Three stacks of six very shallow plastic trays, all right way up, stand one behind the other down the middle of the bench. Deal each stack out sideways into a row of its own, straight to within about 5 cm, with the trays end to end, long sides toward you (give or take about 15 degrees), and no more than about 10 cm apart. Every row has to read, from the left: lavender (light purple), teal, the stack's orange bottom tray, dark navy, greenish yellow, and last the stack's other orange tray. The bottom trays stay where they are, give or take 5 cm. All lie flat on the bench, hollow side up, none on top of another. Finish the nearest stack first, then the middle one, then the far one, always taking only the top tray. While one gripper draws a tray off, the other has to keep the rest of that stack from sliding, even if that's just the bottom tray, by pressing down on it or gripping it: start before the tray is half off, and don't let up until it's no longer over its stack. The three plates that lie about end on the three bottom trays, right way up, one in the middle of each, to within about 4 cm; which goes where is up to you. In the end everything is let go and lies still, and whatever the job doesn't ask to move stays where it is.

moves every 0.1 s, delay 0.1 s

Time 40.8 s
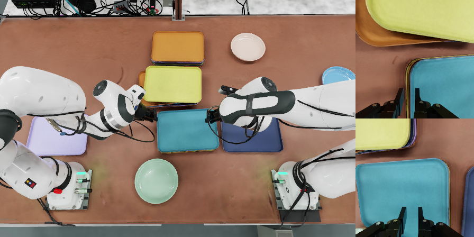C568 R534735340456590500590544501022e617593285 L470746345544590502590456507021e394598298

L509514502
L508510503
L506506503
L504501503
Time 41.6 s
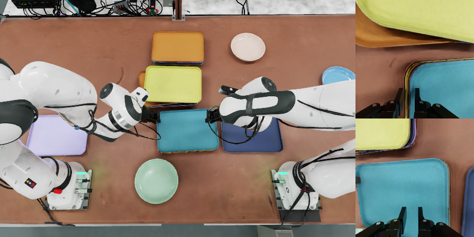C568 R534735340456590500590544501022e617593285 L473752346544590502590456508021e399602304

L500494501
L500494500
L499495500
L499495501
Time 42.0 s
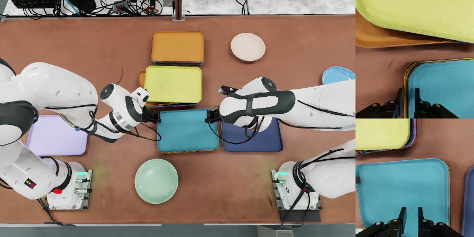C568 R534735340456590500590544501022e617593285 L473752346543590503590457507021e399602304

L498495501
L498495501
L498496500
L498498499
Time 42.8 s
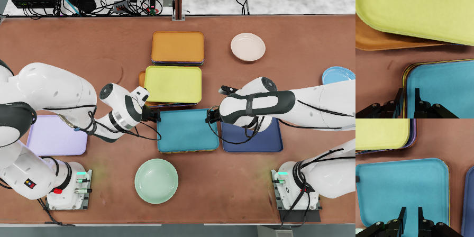C568 R534735340456590500590544501022e617593285 L473750347543590504590457507021e399601303

L500500498
L501499498
hold
hold
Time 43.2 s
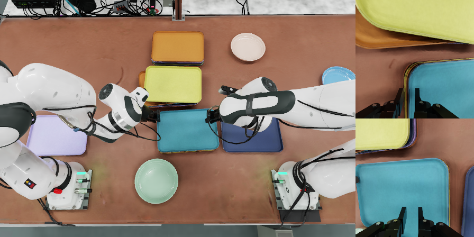C568 R534735340456590500590544501022e617593285 L473750346543590504590457507021e398601303

hold
hold
hold
L500500500500500500478
L500500500500500500478
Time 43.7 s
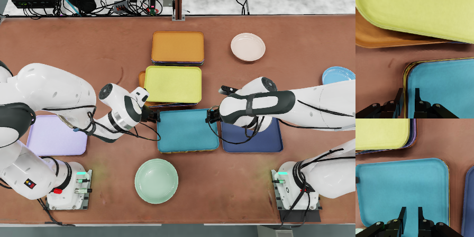C568 R534735340456590500590544501022e617593285 L473750346544590503590456507020e398601302

L500500500500500500479
L500500500500500500494
hold
hold
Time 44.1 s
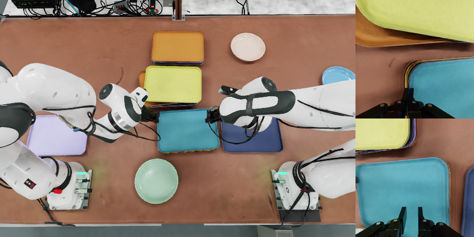C568 R534735340456590500590544501022e617593285 L473750346543590503590456507003e398601302

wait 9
L501497501
L501494501
L501485501
L500477501
L499477500
L497479498
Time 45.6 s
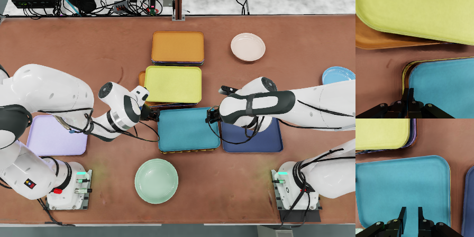C568 R534735340456590500590544501022e617593285 L474746347544590504589456507003e396599300

L487487496
L478495495499502501496
L461499496499504502496
L448501499499505501496
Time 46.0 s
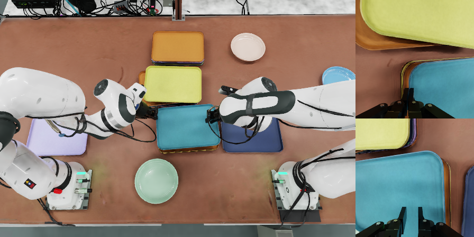C568 R534735340456590500590544501022e617593285 L471743347544589504589455507004e393597296

R500503500 L442500501500506501496
R500506500 L442498501500506500496
R500517500 L458497499500505500496
R499528501 L473496497500504500496
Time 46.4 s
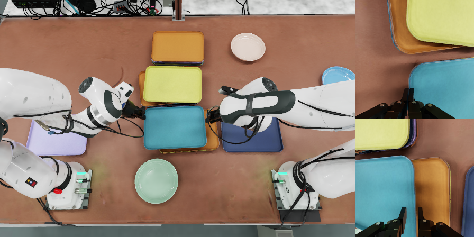C568 R535736340456590500590544501022e617593286 L455744348544590502590456505004e387595292

R498540501 L487497497501504500496
R496548502 L494498497501504500496
R492545503 L496499498500503500496
R488539505 L497500499
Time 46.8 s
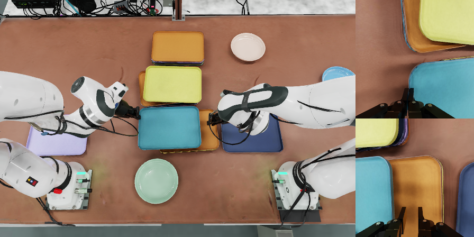C568 R537744339456590501590544502022e613595292 L451743347544590502590456503004e385594289

R486528506 L497500499
R487519506 L497500500
R488512506 L497500500
R490508506 L498499500
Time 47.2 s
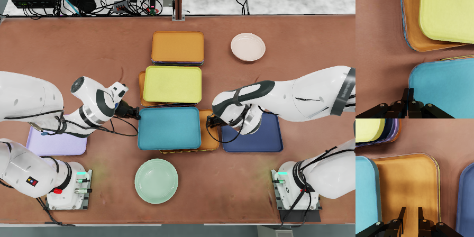C568 R536751339457590500590543501022e608598299 L451743347544590501590456503004e384594289

R491507505 L498499500
R492508505
R492509505
R492510505
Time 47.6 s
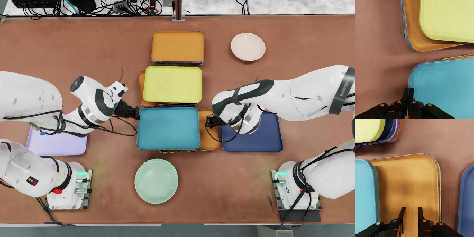C568 R536751339456590500590544502022e608598300 L450743347544590501590456501004e384594289

R492510505
R491511505
R491511505
R492511505
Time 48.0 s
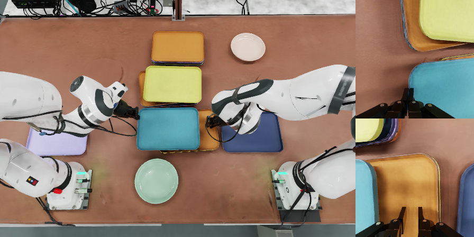C568 R536751339456590500590544502022e607599300 L450743347544590501590456501004e384594288

R492511505
R492510505
R492509505
R492508505
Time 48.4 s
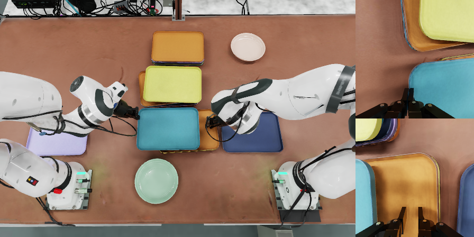C568 R536752339456590500590544502022e607599301 L450743347544590501590456501004e384594288

R492508505
R493508505
R495507504
R498505503
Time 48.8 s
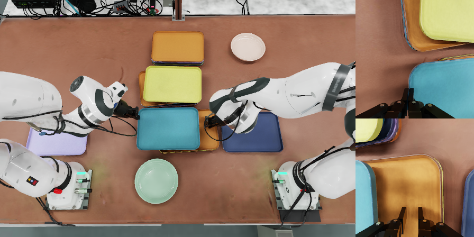C568 R534753340456590500590544501022e606600303 L450743347544590501590456502004e384594288

R501505500
R503505499
R503505499
R503505499
R503505499 L499498500
R503505499 L496496500
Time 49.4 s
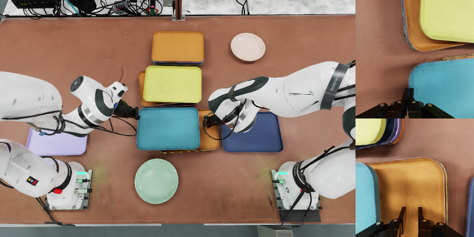C568 R533753341456590500590544501022e605601303 L450743347544590501590456502004e384594288

R503505499 L484485500
R503505499 L472475500
R503505499 L455465499
R503505499 L443458498
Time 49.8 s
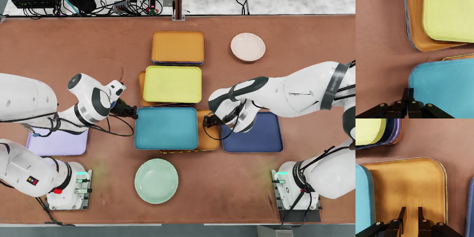C568 R533753341456590500590544501022e605601303 L447740348543590499590457502004e381593284

R503505499 L436461496
R503505499 L433466495
R503505499 L434478495503499499496
R503505499 L436488496
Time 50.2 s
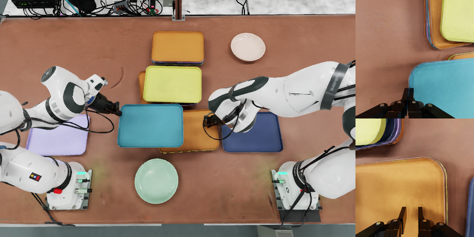C568 R533753341456590500590544501022e605601303 L426730347543590499590457502004e370593265

R503505499 L438501498
R503505499 L439510500503501499496
R503505499 L440522501502502499496
R503505499 L441530502502502499496
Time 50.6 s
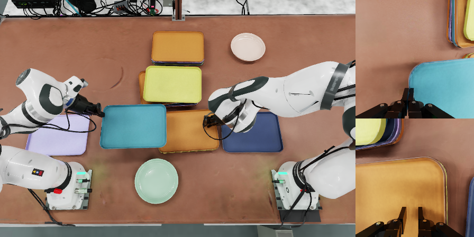C568 R533753341456590500590544501022e605601303 L409731346543590501590457504004e367595257

R503505499 L450536501
R503505499 L457541499
R503505499 L471546497
R503505499 L482547500
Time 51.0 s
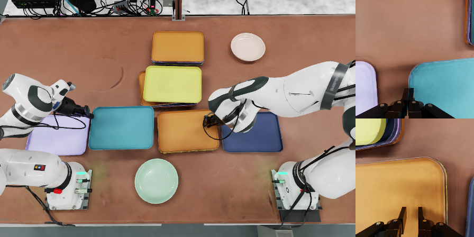C568 R533753341456590500590544501022e605601303 L395738346544590501590456502004e369594263

R504503499 L490544503
R504502499 L494541506
R504491499 L496532509
R504480499 L496524512
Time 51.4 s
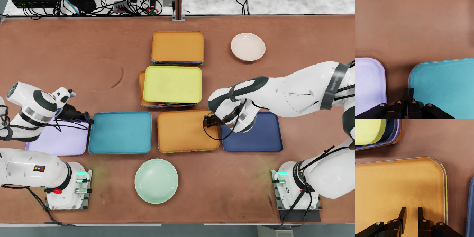C568 R533753341456590500590544501022e605600303 L392748343545589500589455502004e369592277

R504469498 L495520513
R505459495 L495518513
R508460490 L495517512
R513466486 L495517510
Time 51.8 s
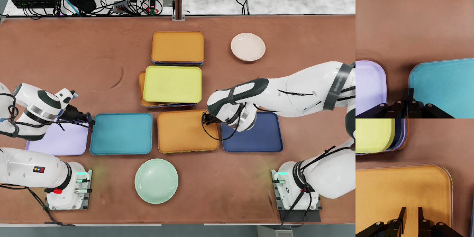C568 R531748343456590500590544501022e607599301 L393752344545589500589455502004e370592285

R528478474499498500500 L494516510
R539488463498496500500 L494514509
R551495450498496500500 L494512509502500502514
R559497443499495500500 L494511509502500502513
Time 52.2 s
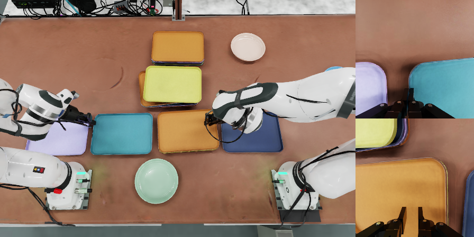C568 R537747337457590499590543501022e611596294 L393753344545589499589455502004e371593288

R553494449500495501500 L494510509502500502513
R544491458501496501500 L494511509
R527490472502497502500 L494511506
R513492481502498502500 L495510502
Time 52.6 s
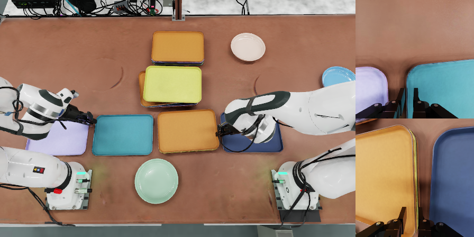C568 R549749327458591497591542504022e614594288 L392753346545589502589455502017e371593289

R503499487501498502500 L493501500
R498505490 L491490499
R497509492 L489477499500500500504
R494512494 L486467498
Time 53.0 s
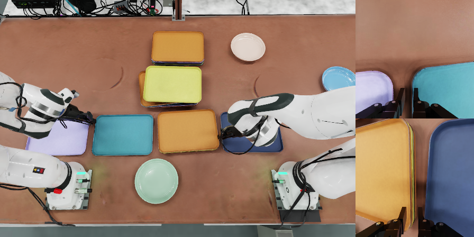C568 R550750324457590497590544505022e615594287 L390755347543590500590457501017e371593292

R495510496 L499466501
R496507497 L513468503501498498500
R498503498 L541473501
L563478500
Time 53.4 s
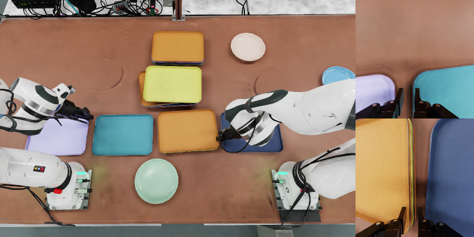C568 R548754323457590496590544506022e612595291 L390750350543590501590457502021e370593286

R500497500 L585479496
R501496500 L596480495
R501496500 L598481491
R501496499 L596482490
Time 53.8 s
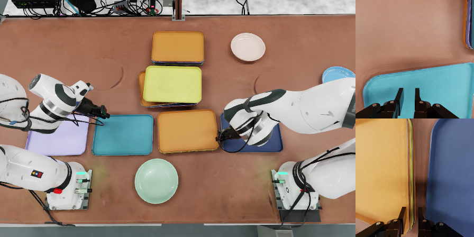C568 R548754323457590496590543506022e611596292 L414746350544590499590456501021e374592284

R501496499 L594484488
R501496500 L593487489
R501496500 L593490488
R501496501 L594491487
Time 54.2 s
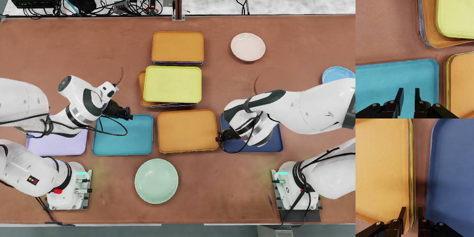C568 R548754322457590496590543506022e611596292 L444741346544590500590456499021e380593283

R501496501 L594492488
R502497500 L594492488
R502498499 L581493492
R503499498 L568494495
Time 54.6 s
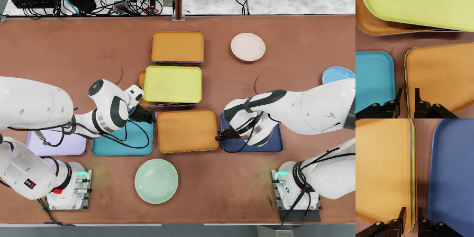C568 R548753323457590497590544506022e612595292 L472738340544590500590456501021e389595289

R503500498 L544495500
R502500498 L525495503
L510494504
L503493503
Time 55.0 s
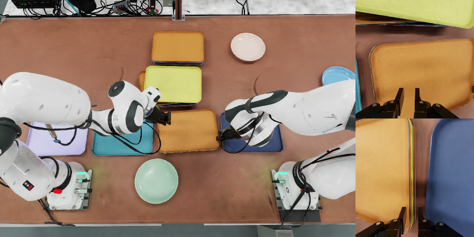C568 R549753323457590497590543506022e612595291 L487739339544590499590456502021e396598295

R499500499 L500492502
R498500499 L499491502
L499491502
L499491502
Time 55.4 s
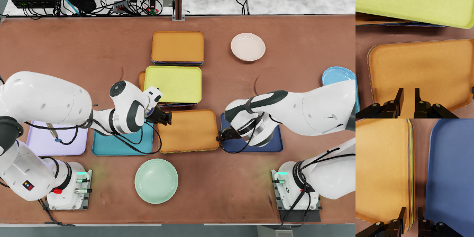C568 R549753323457590497590543506022e612595291 L487739339544590499590456502021e396598295

L499492501
L499492501
L498493500
L497493500
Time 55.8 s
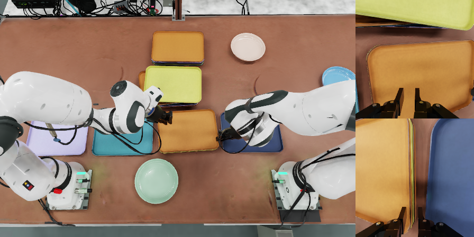C568 R549753323457590497590544506022e612595291 L488738339543590500590457502021e396598295

L496495499
L496497498
L495500497
L496501497
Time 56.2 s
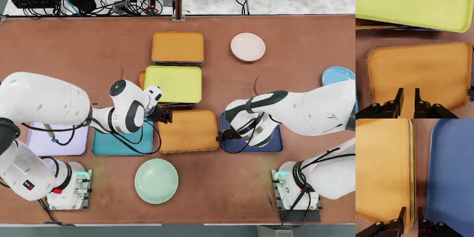C568 R549753323457590497590544506022e612595291 L488737340544590501590456502021e395598294

L498501497
hold
hold
hold
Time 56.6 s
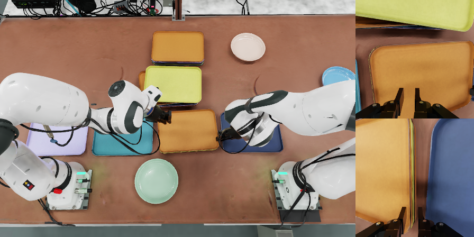C568 R549753323457590497590543506022e612595291 L487737339543590501590457502021e395597294

hold
hold
hold
R500500500500500500478
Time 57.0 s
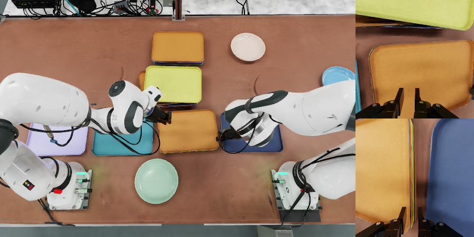C568 R549753323457590497590543506022e612595291 L487737339543590501590457502021e395597294

R500500500500500500478
R500500500500500500479
R501501500500500500495
R502501500
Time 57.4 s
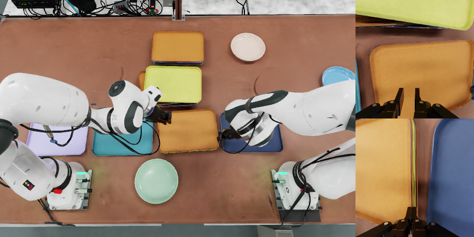C568 R548753323456590497590544506003e613595290 L487737339543590501590457502021e394597294

R502501500
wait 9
R502498500
R502495500
R502486500
R501477500
R501475500
R501475499
R508480498
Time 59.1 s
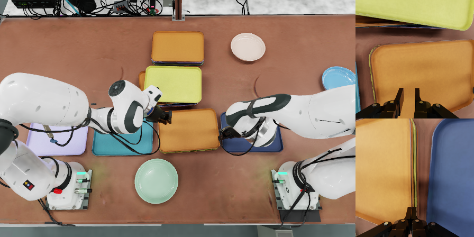C568 R549750323458590496590543505003e615594287 L487737339543590501590457502021e394597294

R514485496501501502496
R529489495501502502496
R542491496501503502496
R547491497501504502496 L500504500
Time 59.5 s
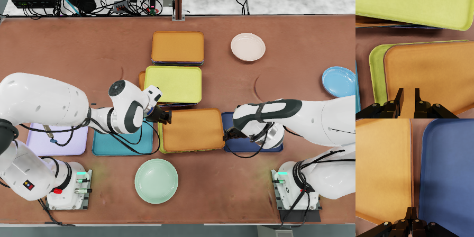C568 R556748322458591496591542504003e620593280 L487737339543590501590457502021e394597294

R545490500502504503496 L500508500
R528489501502502503496 L500508500
R513487502503500504496e533498497 L500508500
R506492501502499503496e533498517 L499519500
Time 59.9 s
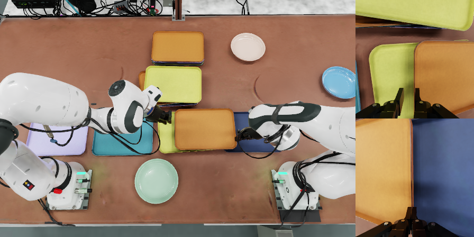C568 R569747322457590499590543499003e628592274 L487737339543590501590457502021e395597294

R504496496e533498530 L500519500
R507499494e529499533 L500517501
R509502494502498498496 L503522503
R510501494501498497496 L505517503
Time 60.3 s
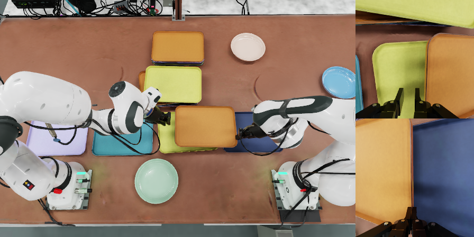C568 R569745322454589499589546499003e635591279 L486740339543590499590457502021e396598296

R508499496501498498496e531505537 L504526503
R506497498e533507536 L504534502
R503495499 L504534503
R500493499 L504533502
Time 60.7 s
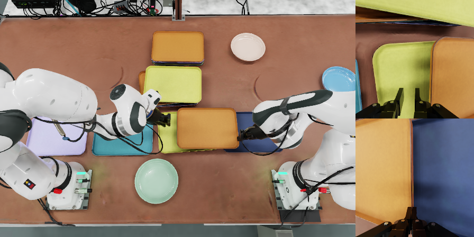C568 R571747321456590498590544499003e640592288 L486746339543590499590457502021e399601301

R500493501503498500496 L505524503
R501494502503498500496 L504517503
R503496501 L503510502
R505499499 L502507501
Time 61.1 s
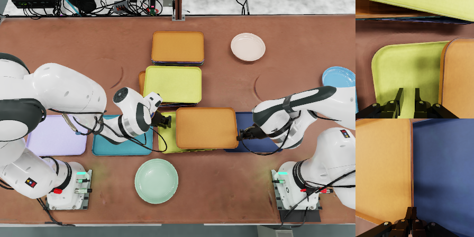C568 R569745322455589499589545500003e646594294 L486753339543590499590457502021e403605307

R506502498 L501506500
R507504496 L501506500
R507505495 L500507500
R507505495 L500508500
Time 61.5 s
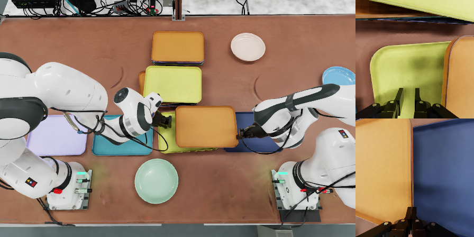C568 R569744322454589500589546501003e649595296 L487753339544590499590456502021e403605308

R506505496 L500509500
R506504496 L500509500
R505504496 L500509500
R505503497 L500509500
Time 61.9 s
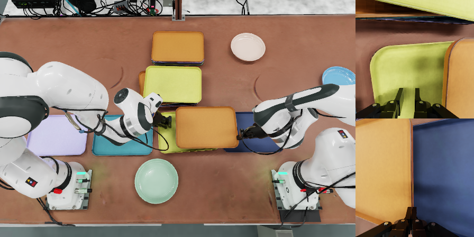C568 R570745322455589500589545501003e649595297 L487754339544590499590456502021e403606309

R504503497 L500508500
R504502497 L500507500
R503502497 L500506500
R503502497 L499506500
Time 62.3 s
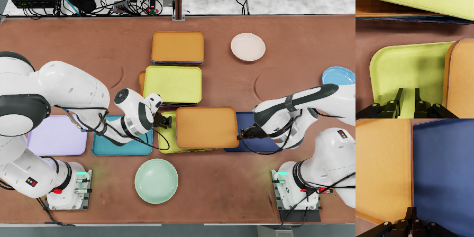C568 R570745322455590500590545501004e649595298 L487754339544590499590456502021e404606310

R502501497 L500505499
R503501497 L500504499
R503502497 L500504499
R503502496 L499504499
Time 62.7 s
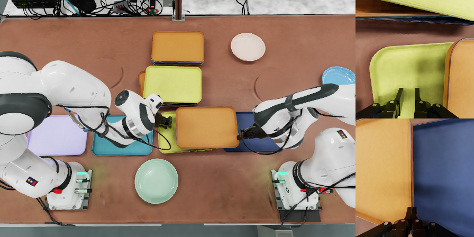C568 R570745322455589500589545501004e650595298 L487755339544590501590456502021e404607311

R503502497 L499504499
R503502497 L499504499
R504503497 L499504499
R504503497 L499504499
R504503497 L498504499
R504503497 L498504499
R503502497 L498504499
R503502497 L498504499
R503502497 L498504499
R503502497 L498504499
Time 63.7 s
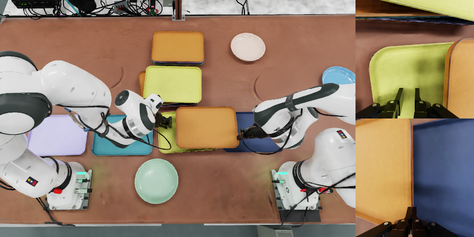C568 R570745322455589499589545501004e650596299 L487755339544590501590456502021e404607311

R503502497e497499497 L498504499
R503502497e497499497 L498504499
R503502497 L498504499
R503502497 L498504499
R503502497 L498504499
R504502497 L498504499
R504503498 L498504499
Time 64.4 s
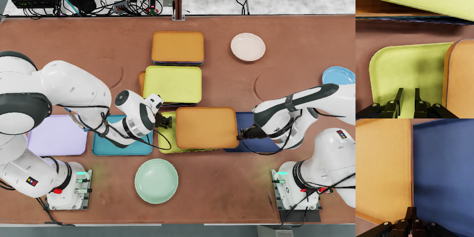C568 R570745322455589499589545501004e650596299 L487755339544590501590456502021e404607311

R505503498 L498504499
R505503498 L498504499
R504503498 L498504499
R503503497 L498504499
